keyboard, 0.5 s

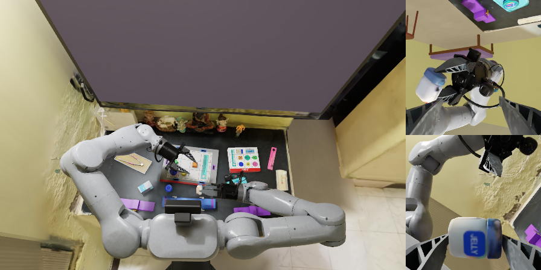R 18 1017 284, -100 -8 5, -5 86 51, 47. L -25 998 379, 83 26 -49, 51 0 86, 56. Camera 1285, 2 88 48, 100 -2 0

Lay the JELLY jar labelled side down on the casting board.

R> d4 r4 w60 k23 e19 j16 x11
